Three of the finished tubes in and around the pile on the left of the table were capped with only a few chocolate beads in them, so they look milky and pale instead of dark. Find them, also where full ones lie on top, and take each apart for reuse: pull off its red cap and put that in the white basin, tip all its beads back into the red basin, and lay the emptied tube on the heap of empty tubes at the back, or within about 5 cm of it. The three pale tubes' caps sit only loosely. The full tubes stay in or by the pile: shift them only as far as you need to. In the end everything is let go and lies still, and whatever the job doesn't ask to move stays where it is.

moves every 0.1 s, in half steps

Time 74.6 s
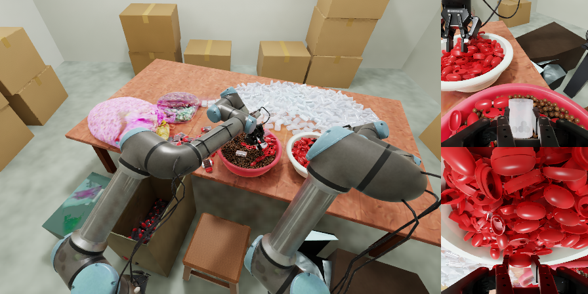C547 R618706448444571543439500421036 L555703441556571457439500421035

R504506498
hold
hold
hold
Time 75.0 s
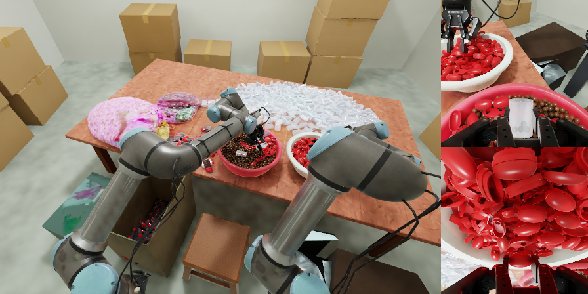C547 R619706448444571543439500421036 L555703441556571457439500421035

hold
hold
R497500499500500500518 L500510500508510494490
R497500499500500500518 L500520500518522486490
R498500501500500500518 L500532500526532480490
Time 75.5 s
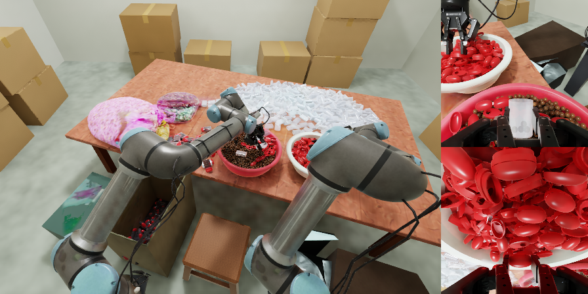C547 R619707448444571543439500421037 L555703441556571457436504423035

R498500501500500500518 L498540501531540476490
R498498501500500500516 L499546498534544474490
L497546499534544474490
L497540499528536479490
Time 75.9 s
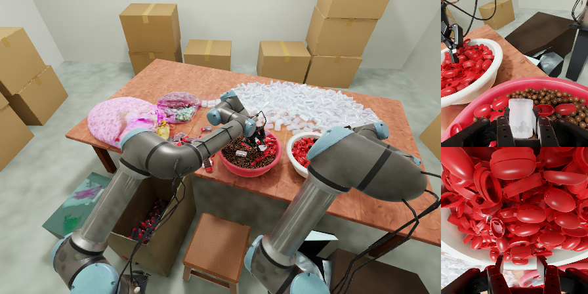C547 R618707448444571543439500421054 L555707441556571457425521437035

L498530501536546473490
L498520501545556467490
R500498500 L500514500559574454490
R502498499 L500510500570590445490
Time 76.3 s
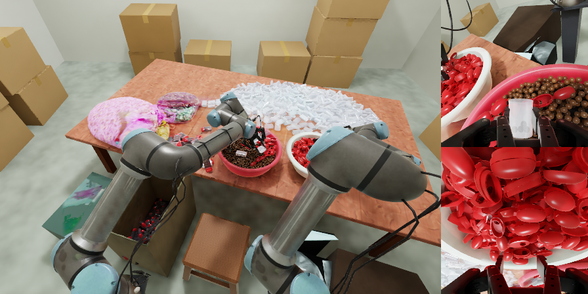C547 R618707448444571543439500421054 L555710441556571457418541461035

R502498499 L500508500580600439490
R502498499 L500506500585608434490
R503496501 L498504501587610433490
R503496501 L498504501588612433490
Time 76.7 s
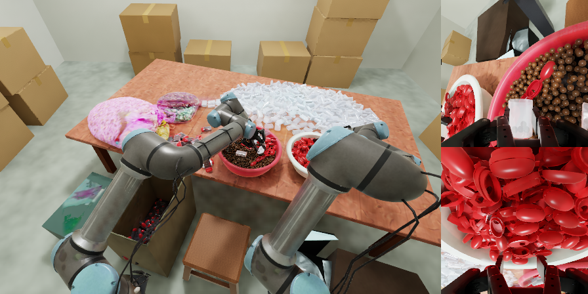C547 R618706448444571543439500421054 L555710441556571457428567516035

R503496501 L498504501588612433490
L498506501588612433490
R502498499 L498506501588612433490
R502498499 L500506500588612433490
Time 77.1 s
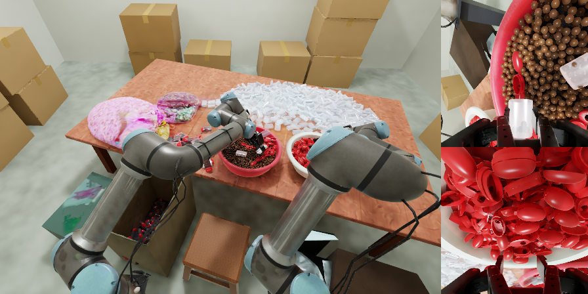C547 R619706448444571543439500421054 L555710441556571457468567567035

L499506498588612433490
R500498500 L499506498588612433490
R500498500 L499504498588612433490
R500498500 L499504498588612433490
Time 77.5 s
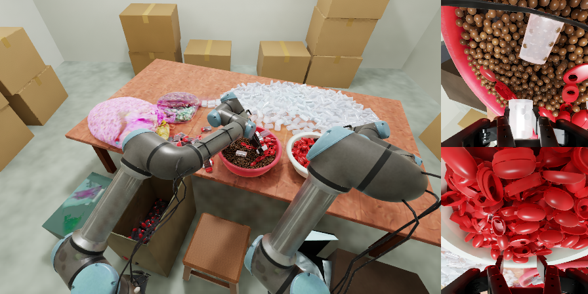C547 R619706448444571543439500421054 L555710441556571457522538590035

R499496498 L499504498575596443490
L500502500562578453490
L502500499541552469490
R502498499 L502498499524532481490
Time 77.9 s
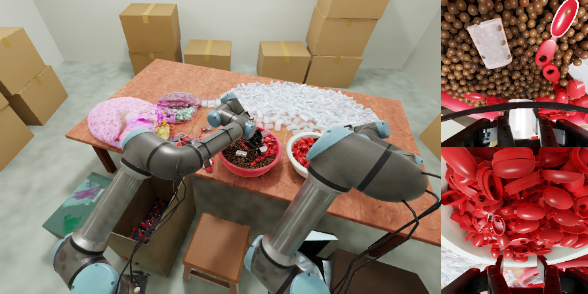C547 R619705448444571543439500421054 L554710441556571457556505582035

R503490497 L502488499513516490490
R507482495 L501480497507508495490
R510474493497498497500 L501472497
R512468493491498495500 L501464497
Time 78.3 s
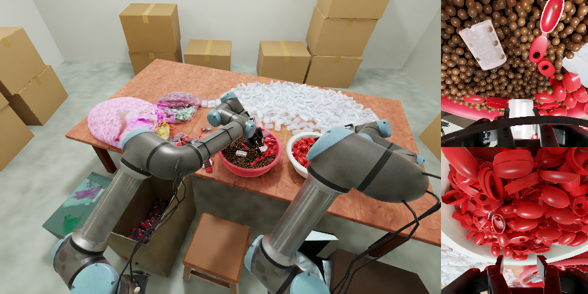C547 R619703447444571543439500421054 L554709441556571457561500580035

R513466490484496489500 L502458499
R513466490478494486500 L502454499
R508474492481494487500 L502464499
R505482496487496490500 L502474499
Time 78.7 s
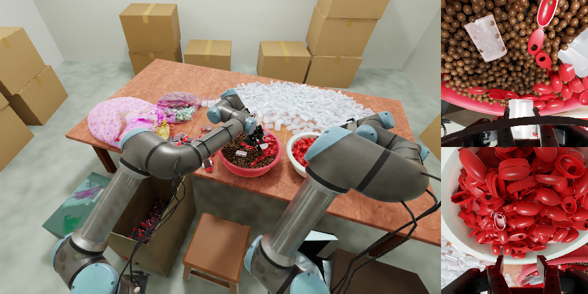C547 R621699446447577536440497420054 L555704441556571457561500579035

R503490497491498495500 L501484497
R502494499 L501490497
L501494497
L502496499
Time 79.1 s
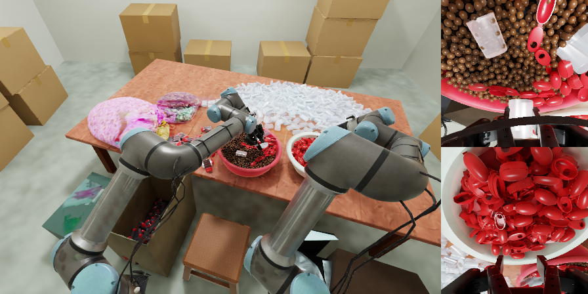C547 R621698446448578534441496419054 L555703441556571457561500579035

L500498500
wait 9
R480500500498498496500
R430498500492498492500
R361494498484496483500
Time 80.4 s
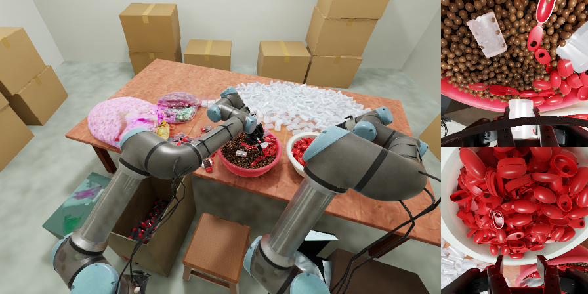C547 R618699446449579533441495419054 L555703441556571457561500579035

R290486490478496475500
R236482476474498466500
R284484475481498471500
R273482462484502468500
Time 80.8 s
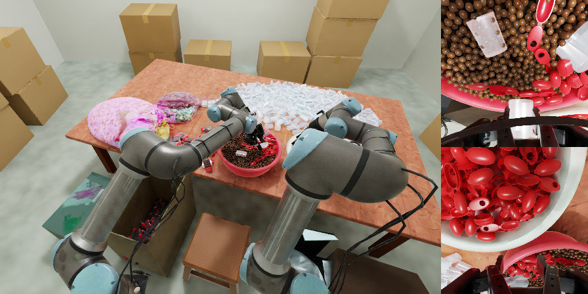C547 R592698444458587524442494419054 L555703441556571457561500579035

R279478451487504466500
R290478446492506466500
R327480449494506472500
R383484462498504481500
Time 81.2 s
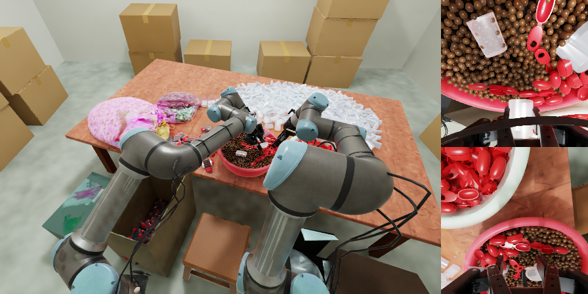C547 R567696439470593520440498420054 L555703441556571457561500579035

R430488476500502489500
R464492487499502494500
R482494495
R492494497
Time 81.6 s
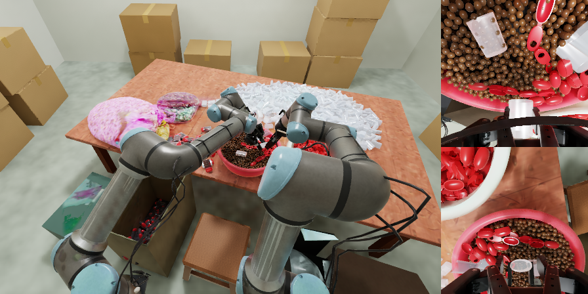C547 R561695437473594520439499421054 L555703441556571457561500579035

R497494499
R499496498
R500496500
hold
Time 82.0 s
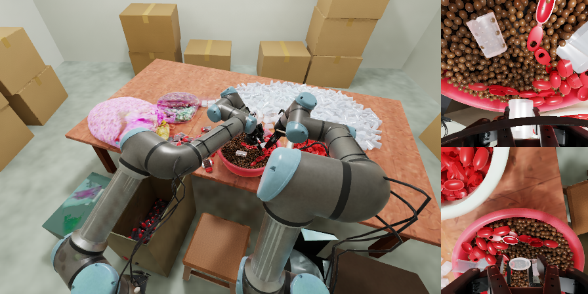C547 R560695436474594520439500421054 L555703441556571457561500579035

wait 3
R497506503
R492512508
R488518512
R482524514
R482526514
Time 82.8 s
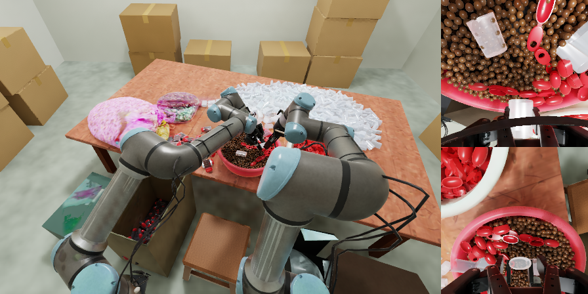C547 R559696437474594520439500421054 L555703441556571457561500579035

R482526514
R484522514
R487518510
R491514508500500500461
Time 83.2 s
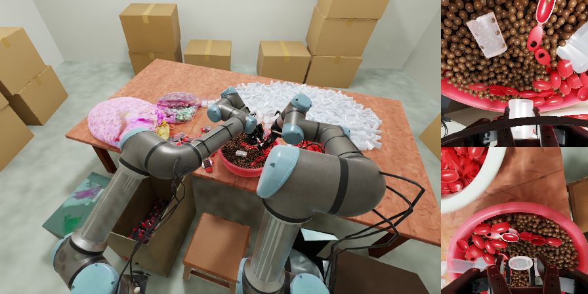C547 R557698439474594520439500421054 L555703441556571457561500579035

R493510505500500500461
R495508504500500500461
R497506503
R499506503500500500473
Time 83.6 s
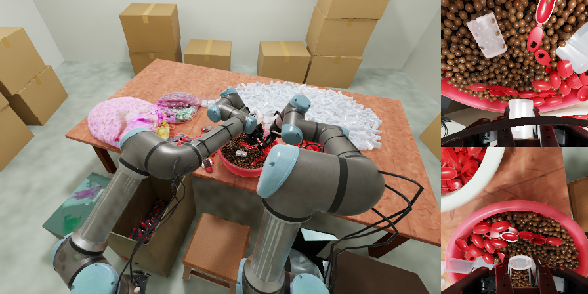C547 R557699439474594520439500421036 L555703441556571457561500579035

R501504502500500500480
R501504502500500500480
R501504502500500500481
R501504502 L502498499500500500521
R501504502 L500498500500500500521
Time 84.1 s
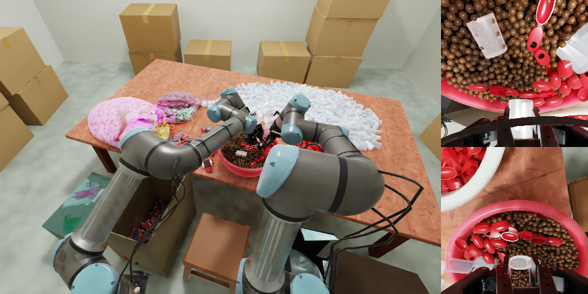C547 R557699439474594520439500421035 L554703441556571457561500579035

R501504502 L500498500500500500521
R501504502 L500498500500500500521
R502502499 L498494501500500500511
L495492504
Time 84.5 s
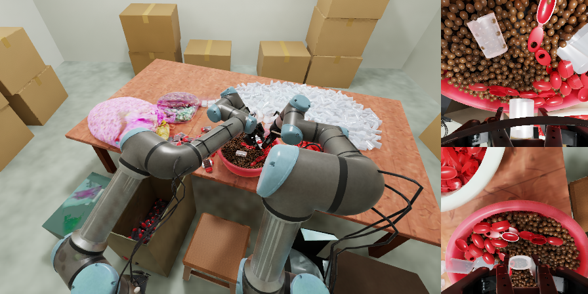C547 R557699439474594520439500421035 L554703441556571457561500579056

R504498498 L491484508
R503498497 L487480510
R503496497 L484480514
R508488492 L482474514
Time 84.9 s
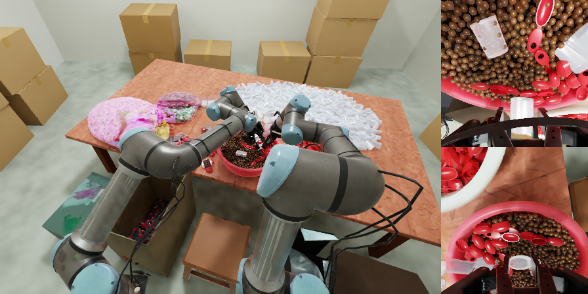C547 R557699439474594520439500421035 L553701441556571457561501579055

R514480487 L480470515
R516468486 L482464514
R514460487 L484460514
R511454491 L489456509
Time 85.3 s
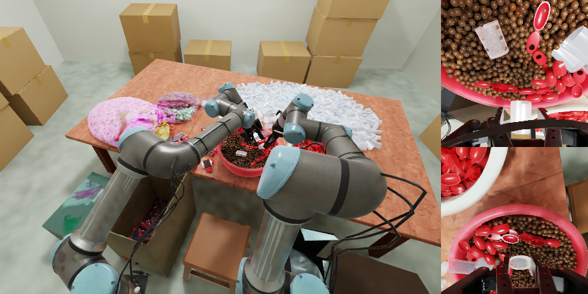C547 R559697438474594520439499421035 L551698443556571457561501579055

R507450495 L492452508
R503460497 L495460504
R501472497 L497470503
R499482498 L497480503
